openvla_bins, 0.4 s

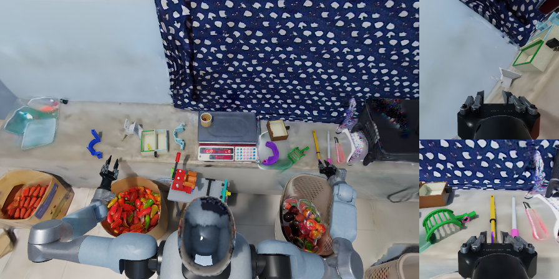R 646 124 1441, 5 -44 89, 100 4 -4, 30. L -523 105 1370, 6 -84 54, 56 48 67, 41. Camera 1334, 0 -52 -85

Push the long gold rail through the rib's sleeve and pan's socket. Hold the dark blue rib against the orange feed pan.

128 128 128 128 128 128 74 108 130 137 104 148 80 103
